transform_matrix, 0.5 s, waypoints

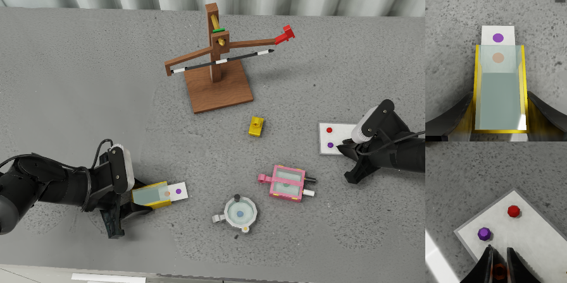R 361 -217 18, 43 54 -73, 76 -65 -3, 10. L 240 175 20, 18 -59 -79, -95 -30 1, 40. Camera -1 -5 715, 46 7 -88, 6 -100 -4
right matrix: 0.486 0.761 0.430 0.361 0.541 -0.648 0.535 -0.217 0.686 -0.027 -0.727 0.018; gripper: 0.010
left matrix: 0.239 -0.955 0.176 0.240 -0.751 -0.297 -0.590 0.175 0.615 0.009 -0.788 0.020; gripper: 0.040

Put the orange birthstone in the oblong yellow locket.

right matrix: 0.085 0.992 0.097 0.306 0.695 -0.129 0.707 -0.030 0.714 0.007 -0.701 0.072; gripper: 0.000
left matrix: 0.239 -0.955 0.176 0.240 -0.751 -0.297 -0.589 0.175 0.615 0.009 -0.788 0.020; gripper: 0.000
